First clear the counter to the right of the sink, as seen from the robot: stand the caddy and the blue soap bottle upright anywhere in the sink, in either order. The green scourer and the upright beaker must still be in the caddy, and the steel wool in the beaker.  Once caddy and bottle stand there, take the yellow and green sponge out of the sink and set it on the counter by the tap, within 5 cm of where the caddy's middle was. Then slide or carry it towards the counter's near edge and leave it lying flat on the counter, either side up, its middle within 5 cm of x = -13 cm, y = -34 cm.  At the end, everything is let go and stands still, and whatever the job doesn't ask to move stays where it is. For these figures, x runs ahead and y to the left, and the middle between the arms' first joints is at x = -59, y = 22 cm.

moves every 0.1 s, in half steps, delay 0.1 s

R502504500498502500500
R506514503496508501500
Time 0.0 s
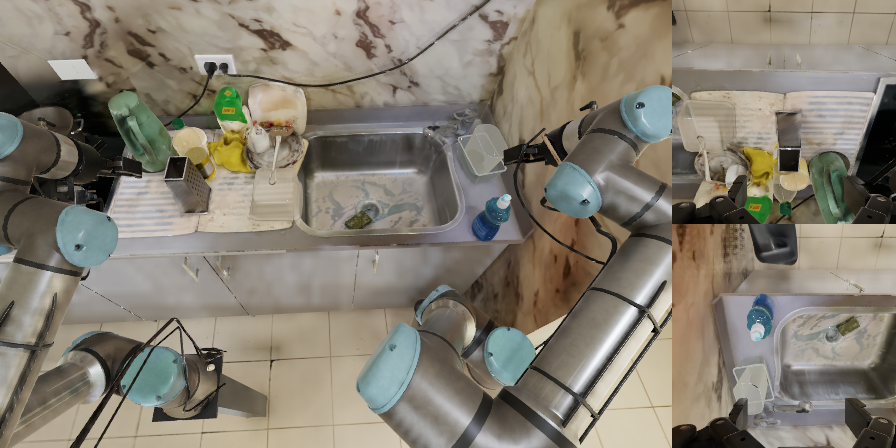C559 R604655383496588548400498497088 L382653375498588548400501496087

R511528508492518503500
R516544514487528504500
R519560519483540504500
R523572524481548503500
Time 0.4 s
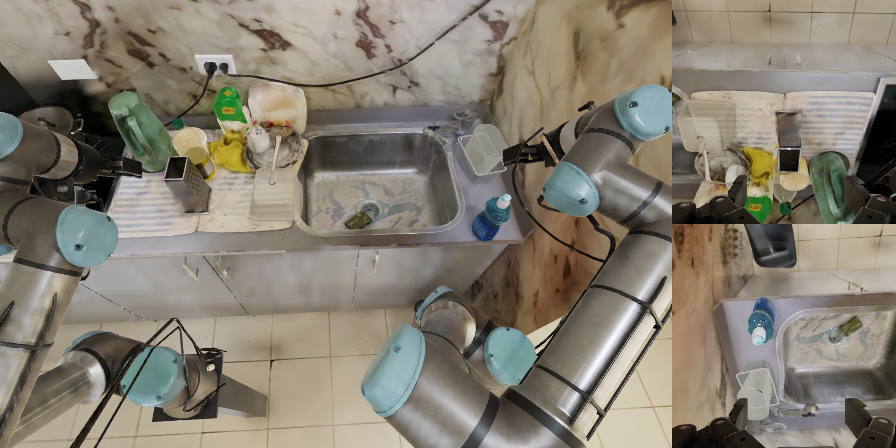C559 R606658384499590544400497505088 L382653375498588548400501496087

R522578528482556501500
R522580531484558498500
R517576533488558496500
R514568530491554495500
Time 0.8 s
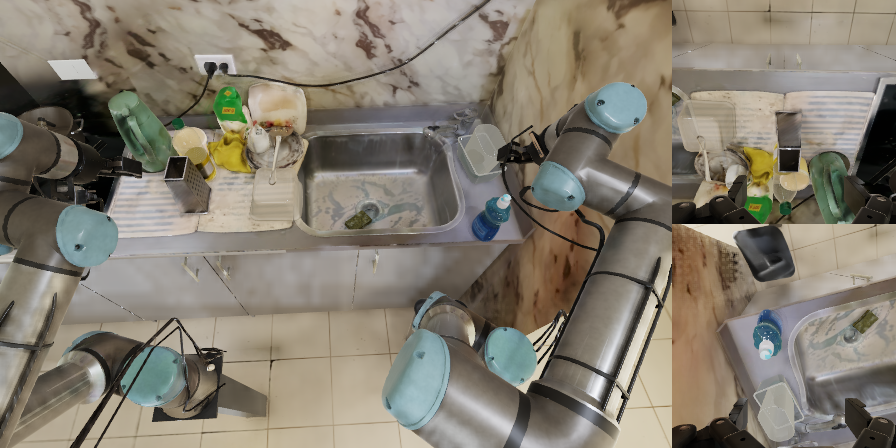C559 R609667387508593537404498528088 L382653375498588548400501496087

R510558528495546495500
R507544521497536495500
R504528515498524498500
R501518508500514498500
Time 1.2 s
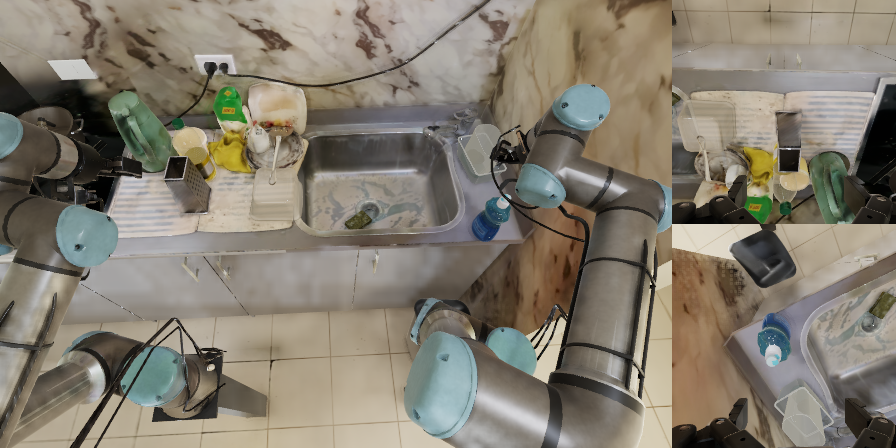C559 R610674390516593532411500545088 L382653375498588548400501496087

R499510504500508500500
R500506502
hold
R500506502500502500500
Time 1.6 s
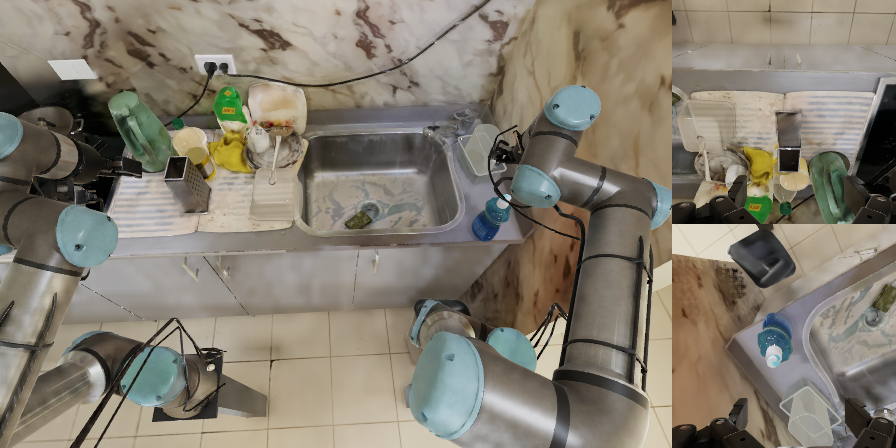C559 R610675391518593532412500548088 L382653375498588548400501496087

R501512504500508498500
R501522510501518496500
R501532518501530494500
R498544524503542490500
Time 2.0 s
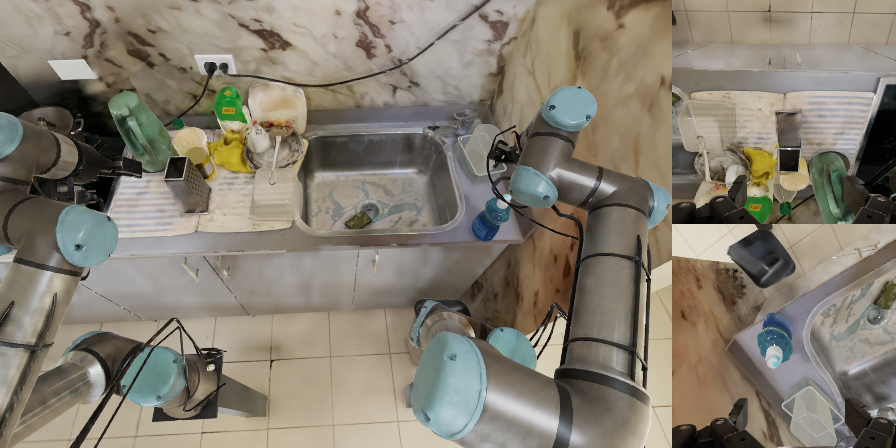C559 R610677392520593531415501552088 L382653375498588548400501496087

R498550530508550489500
R493554533510556487500
R489554535514558486500
R485552534518556486500
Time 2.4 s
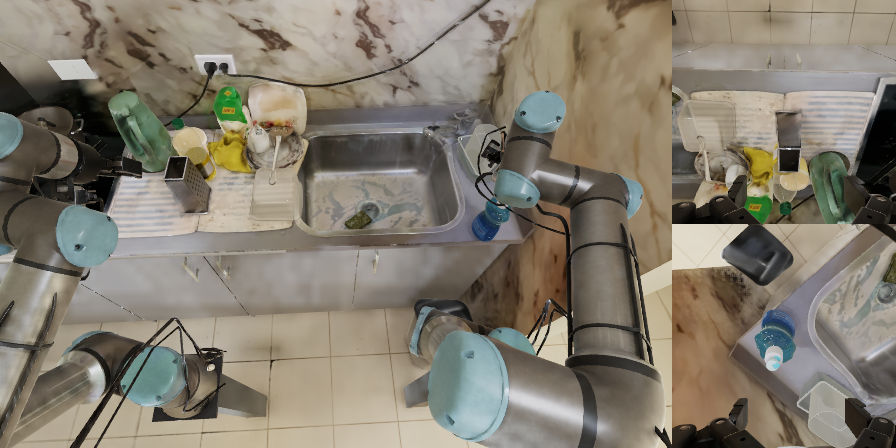C559 R610683395531591528428503569088 L382653375498588548400501496087

R483546532520552487500
R484536526520544489500
R487526518516532490500
R490516513511522494500
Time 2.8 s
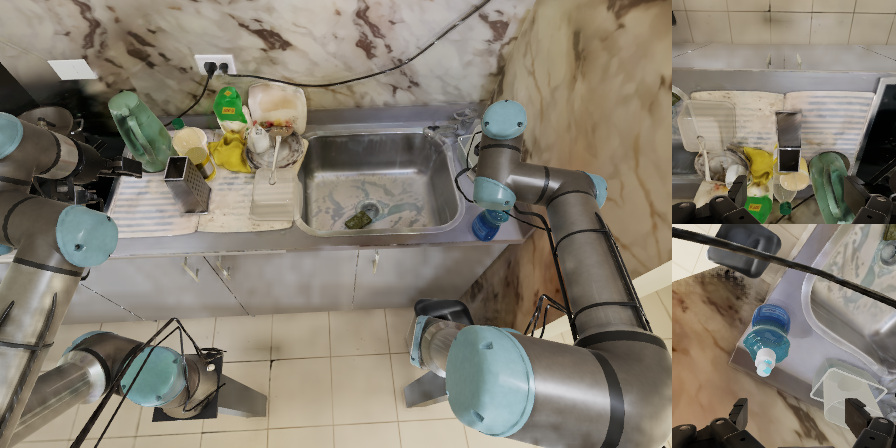C559 R608688399541587528444500583088 L382653375498588548400501496087

R495510507507512497500
R497506504504506499500
hold
hold
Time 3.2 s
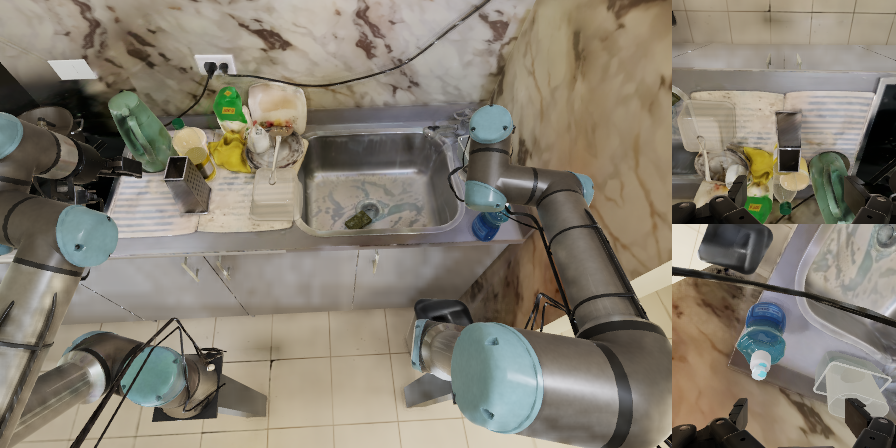C559 R607689400544585528448499585088 L382653375498588548400501496087

hold
R500502500500502500500
R502506500498506502500
R504512501497516506500
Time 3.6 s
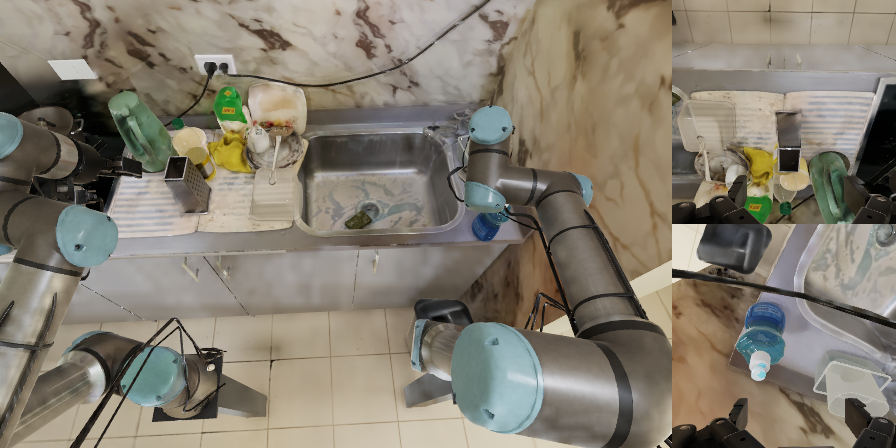C559 R607689400544585528449498586088 L382653375498588548400501496087

R508520503497526508500
R509526505496538512500
R513534506496548512500
R516542504496558514500
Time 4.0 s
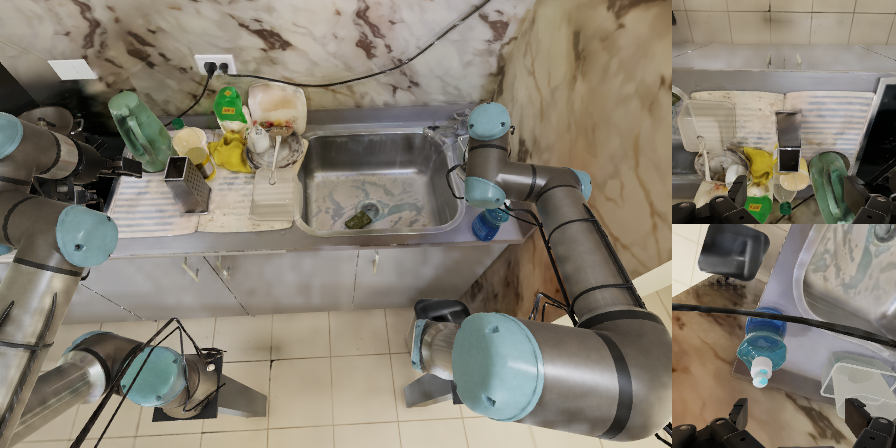C559 R608692400544587521459498591088 L382653375498588548400501496087

R520548503494566511500
R520552501494574511500
R522556501493580507500
R522558499493584505500
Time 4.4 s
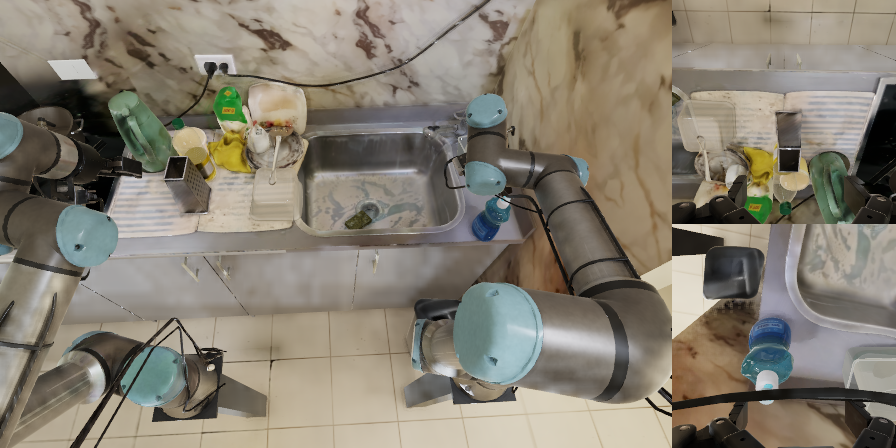C559 R610698401543590509482499598088 L382653375498588548400501496087

R523558497492588501500
R523556495492588497500
R523554493491586493500
R521552493492584489500
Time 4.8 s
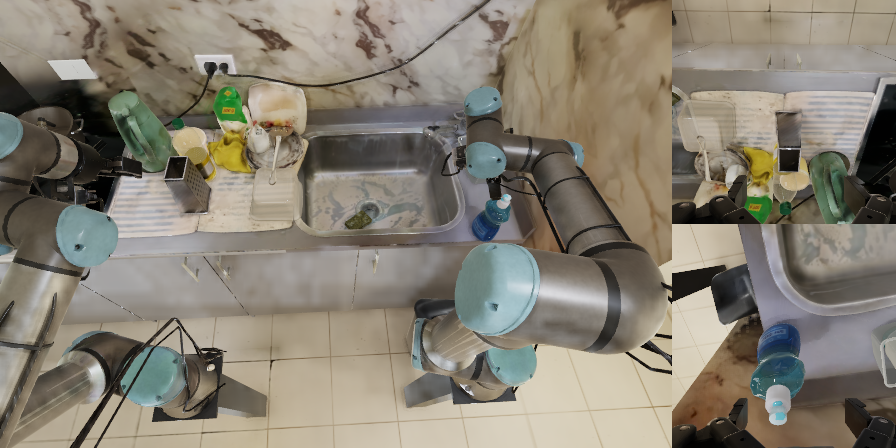C559 R613706400542590488523502597088 L382653375498588548400501496087

R521548493490580484500
R519544493490574482500
R517538492491568480500
R515532492493560481500
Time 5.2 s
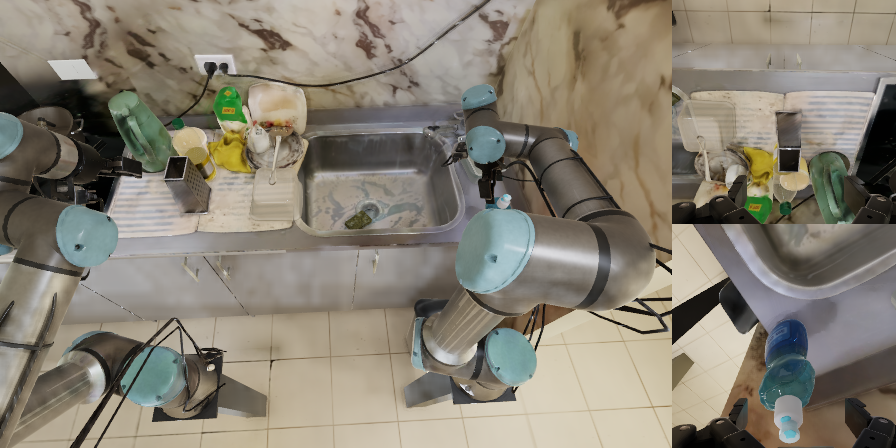C559 R615712399541587471553503585088 L382653375498588548400501496087

R513526494494550483500
R511520494494540485500
R509514495496528489500
R507508497497518492500
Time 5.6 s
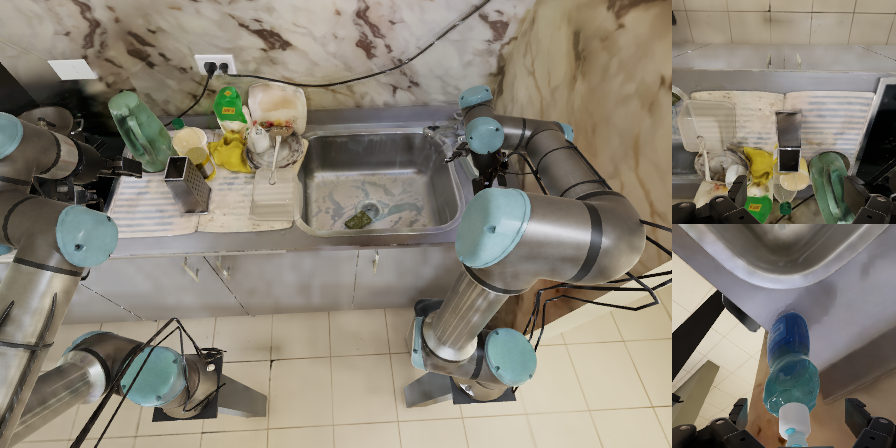C559 R616715398540583461569501572088 L382653375498588548400501496087

R504504499499510496500
R504502501500506498500
hold
hold
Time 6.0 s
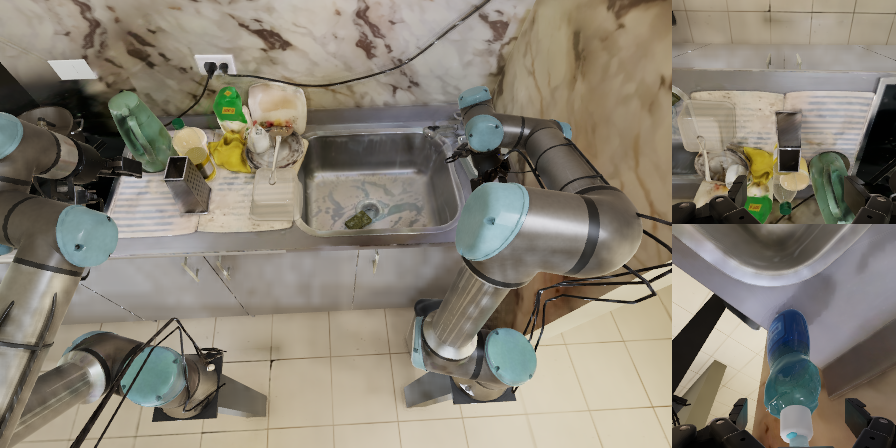C559 R617716398540582458572500569088 L382653375498588548400501496087

hold
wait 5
R507520491
R522560473
R530580462
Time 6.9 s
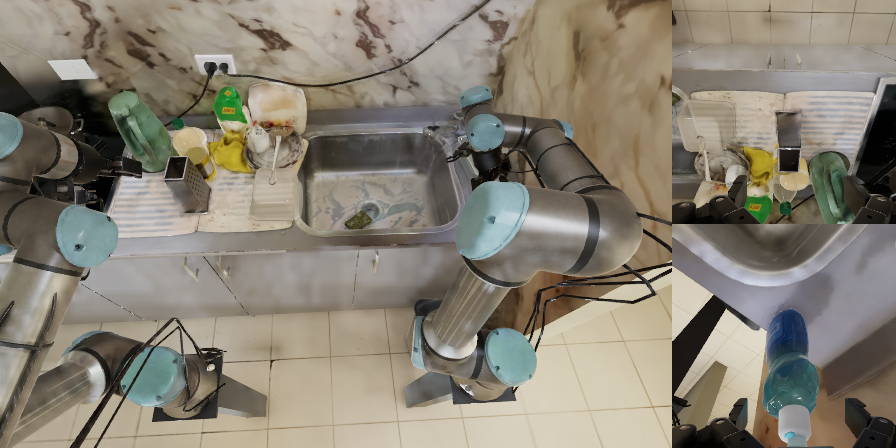C559 R617717398539582458573500569087 L382653375498588548400501496087

R528570464
R520550473
R513530484
R505516491
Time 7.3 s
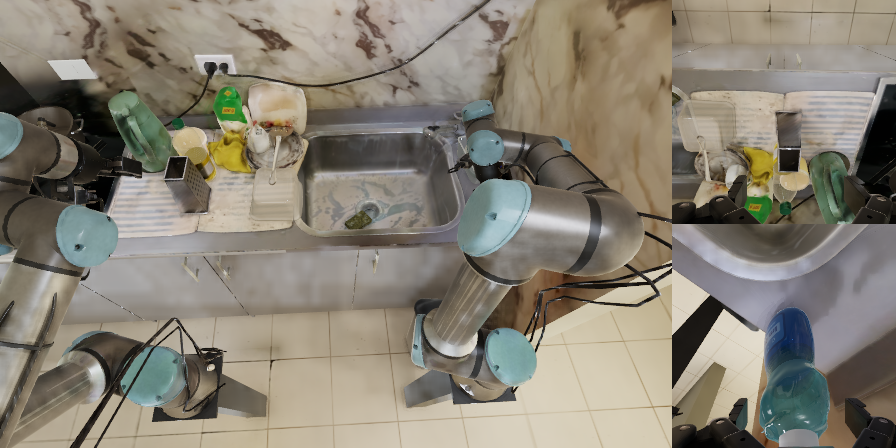C559 R620725394539582459573500569087 L382653375498588548400501496087

R503508494
R503504496
hold
hold
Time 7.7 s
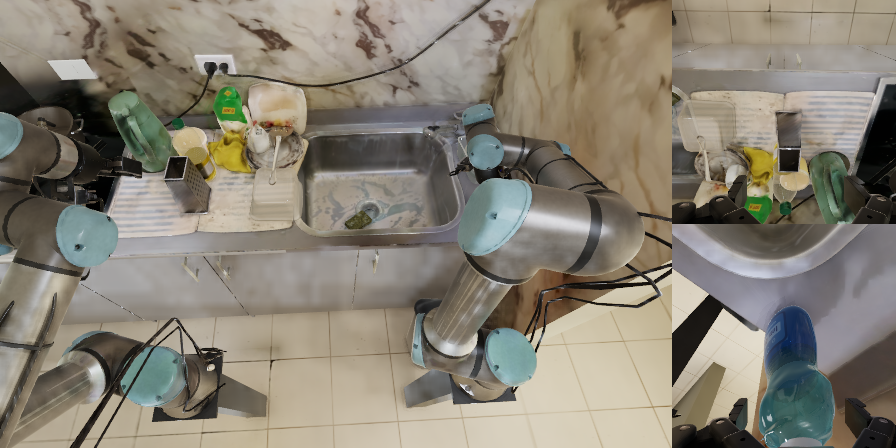C559 R621726393539582458573500569087 L382653375498588548400501496087

hold
hold
hold
hold
R498498502
R498498502
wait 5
R500498500500500500460
R500498500500500500460
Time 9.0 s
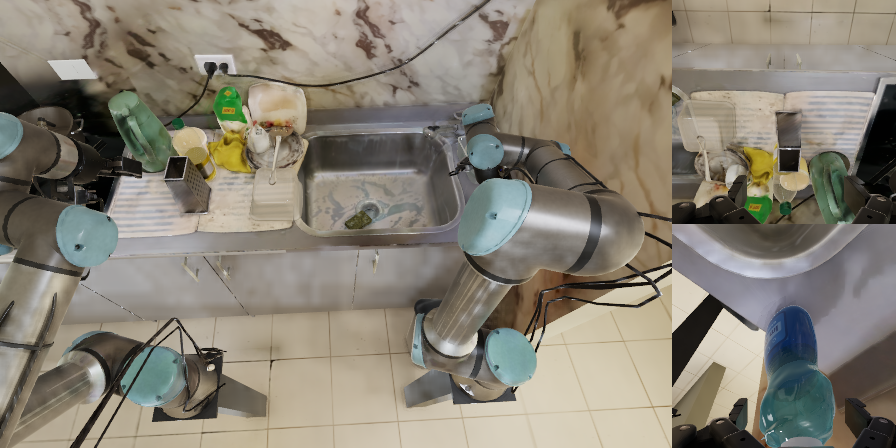C559 R621726393539582458573500569087 L382653375498588548400501496087

R498496500500500500460
R498496502
R498496502500500500460
R498496502500500500460
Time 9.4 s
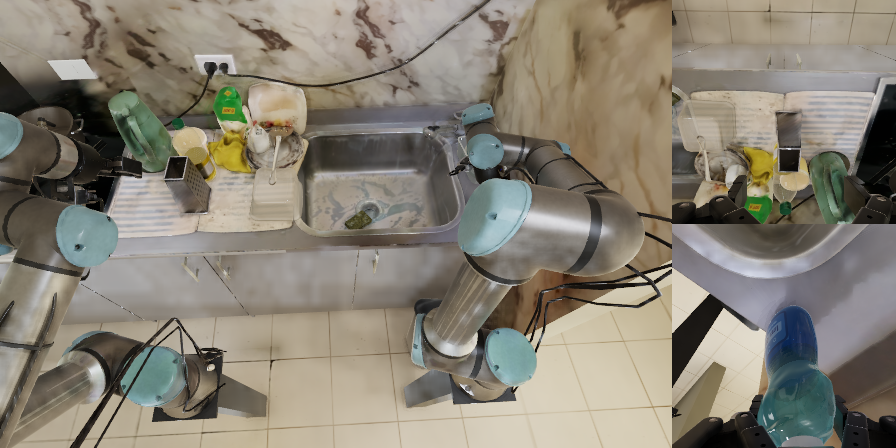C559 R621726393539582458573500569062 L382653375498588548400501496087

R490488503500500500460
R484480502500500500460
R477472503
R473466504
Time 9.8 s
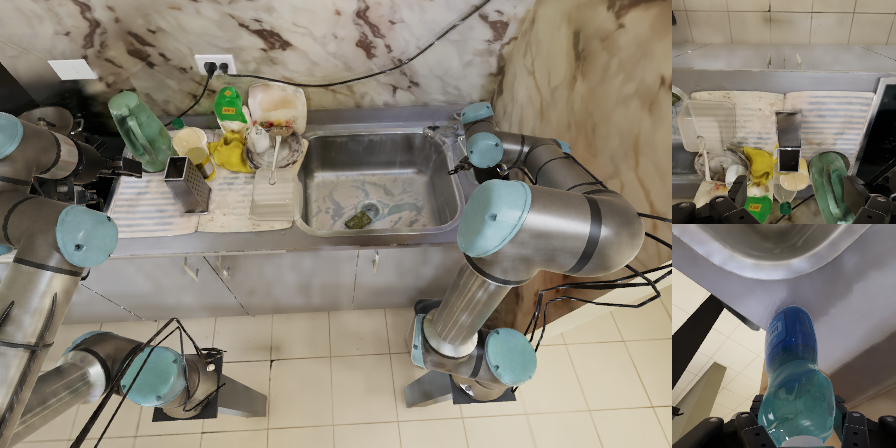C559 R619724393539582458573500569061 L382653375498588548400501496087

R471464504
R469462504
R469462504
R469462504
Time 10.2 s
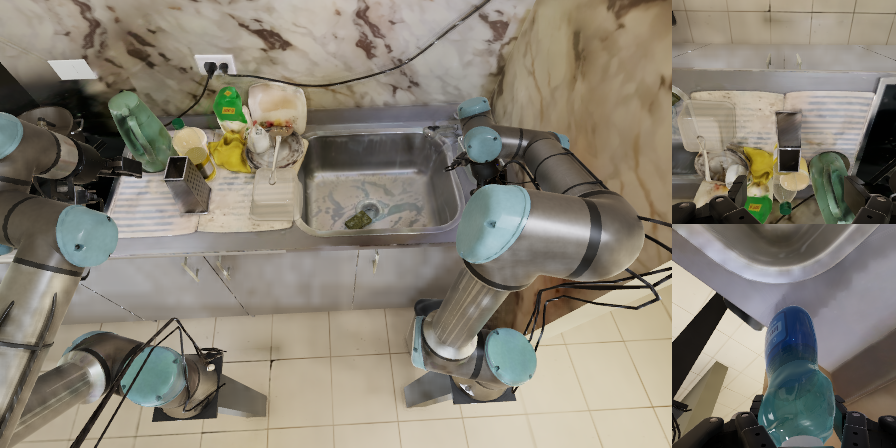C559 R616720394539582458573500569061 L382653375498588548400501496087

R469462504
R467462503
R467462503
R467460505
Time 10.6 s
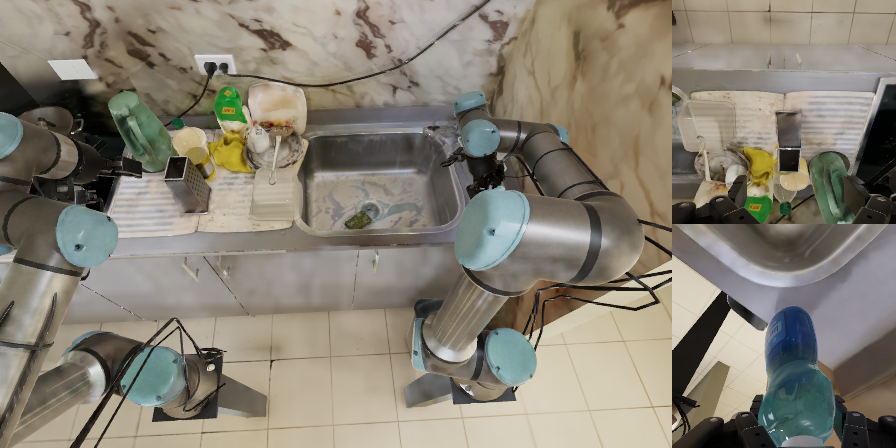C559 R612715394539582458573500569061 L382653375498588548400501496087

R467460505
R469462504
R477472503
R486480502
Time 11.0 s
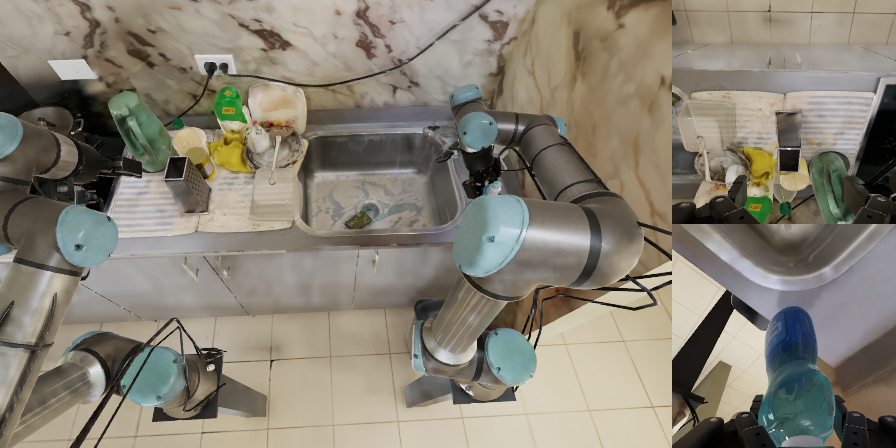C559 R608711395539582458573500569061 L382653375498588548400501496087

R492488501
R496494501
R498496502
hold
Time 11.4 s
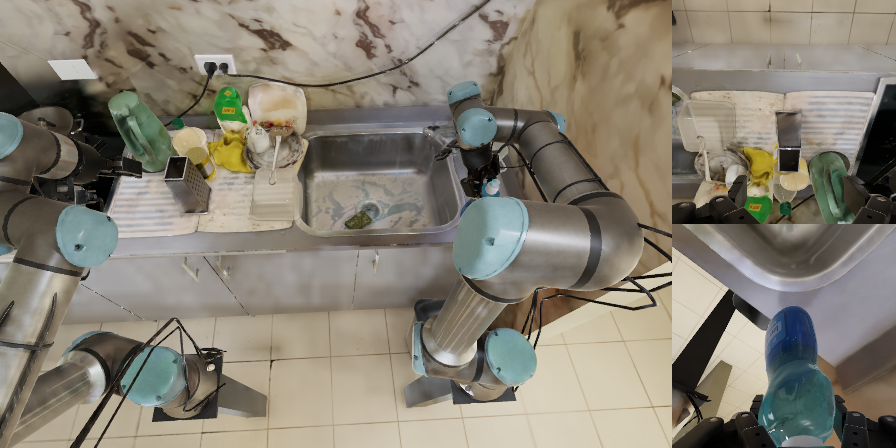C559 R607710395539582458573500569061 L382653375498588548400501496087

hold
R498504512500496500490
R489520547500484502490
R473542599501468504490
R448572662503448507490
R415604718505428507490
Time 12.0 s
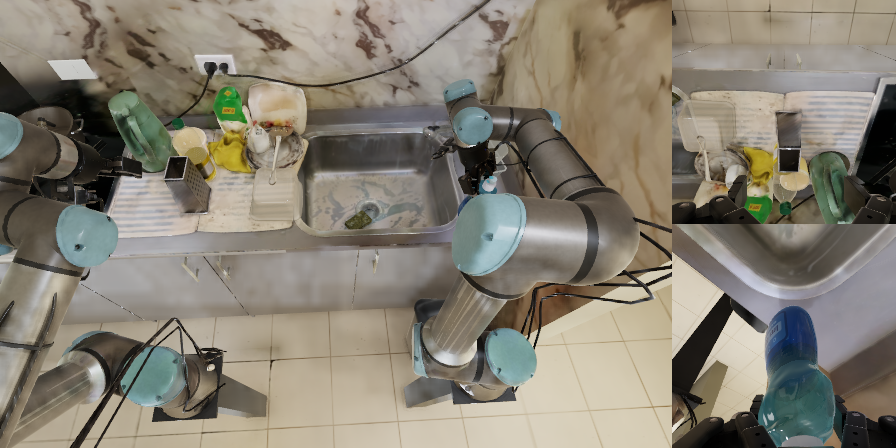C559 R605712402541583462567501574061 L382653375498588548400501496087

R426590685503438507490
R394616713503426505490
R359644732503414505490
R380622687502428502490
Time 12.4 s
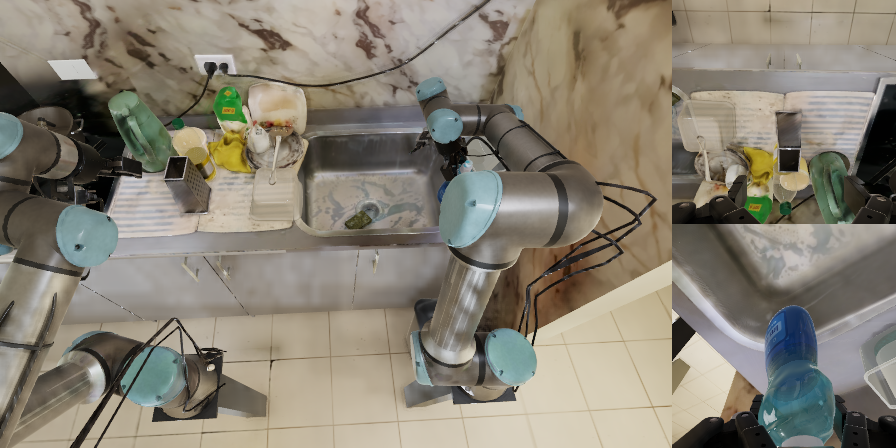C559 R594724428548585477542501591061 L382653375498588548400501496087

R341652705502416502490
R378616646500438500490
R339646660500426498490
R374614617500444498490
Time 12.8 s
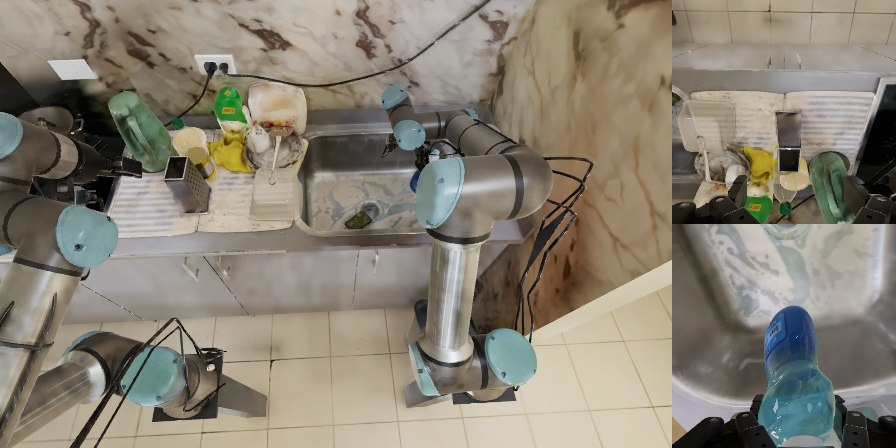C559 R577740450552585494512500599061 L382653375498588548400501496087

R333646629501430496490
R304670627501422494490
R338642600501436494490
R321654591501432492490
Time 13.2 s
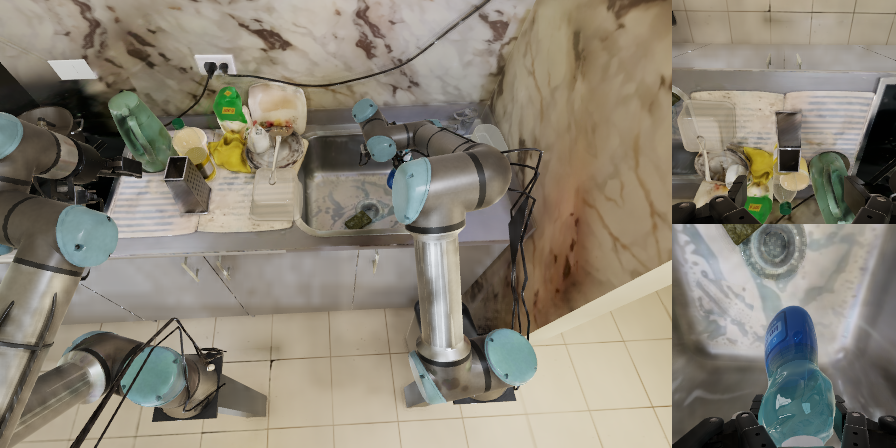C559 R556758466553584509483500599061 L382653375498588548400501496087

R326652571501434492490
R334644558501438492490
R365618541501450492490
R407582525501466494490
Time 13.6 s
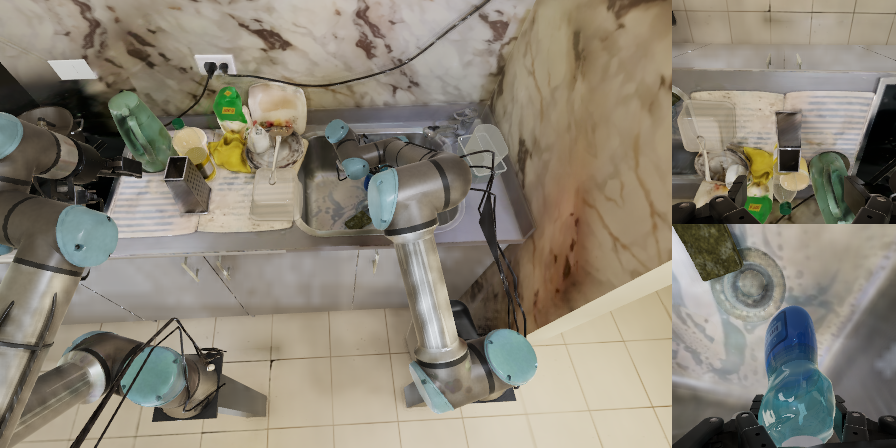C559 R536774475551583524458500591061 L382653375498588548400501496087

R446552512501480496490
R473528504500490498490
R488516502
R496510499
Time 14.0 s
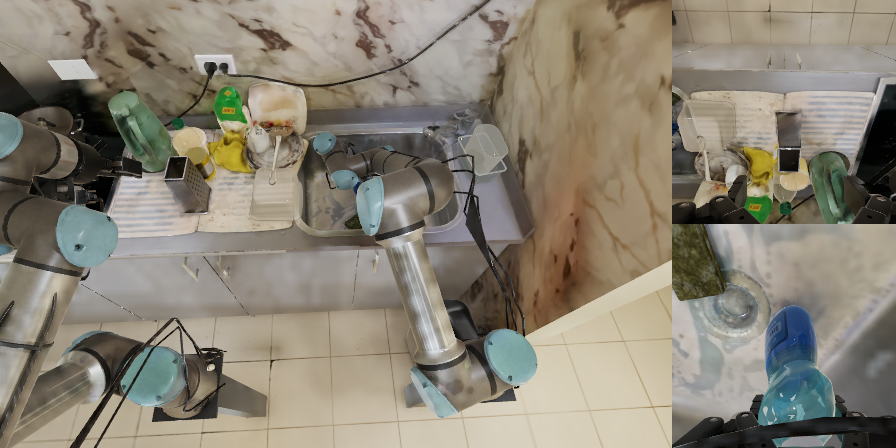C559 R530780476550582528451500587061 L382653375498588548400501496087

R500506500
R502504500
hold
hold
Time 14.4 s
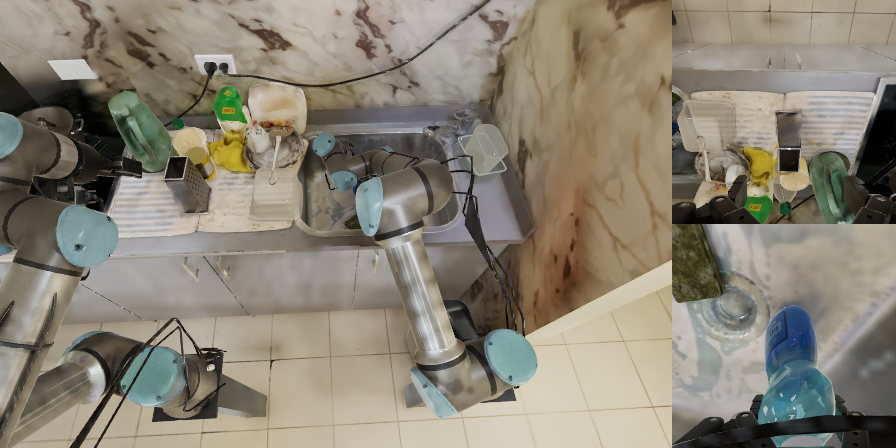C559 R529781476550582528450500587061 L382653375498588548400501496087

hold
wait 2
R500498498500500500527
R500498498500500500527
R493488495500500500527
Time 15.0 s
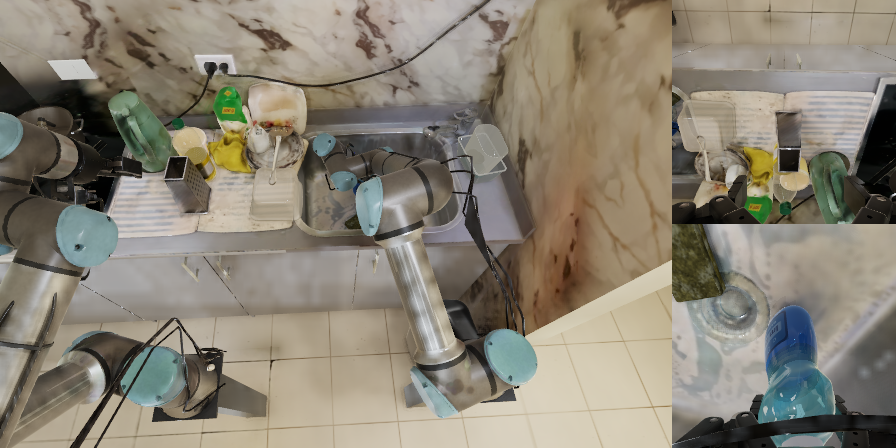C559 R529781476550582528450500587061 L382653375498588548400501496087

R487478492500500500527
R481468489500500500524
R476462486500500500508
R474460486
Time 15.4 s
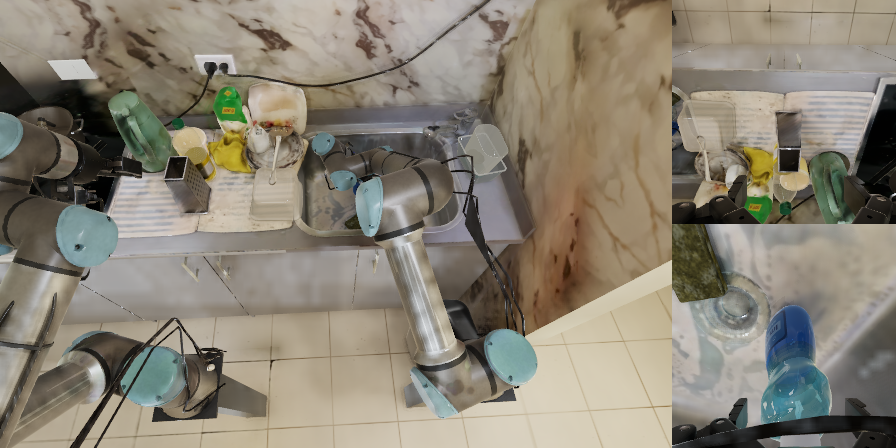C559 R528778475550582528450501587087 L382653375498588548400501496087

R472458484
R476464486
R481474489
R489482494
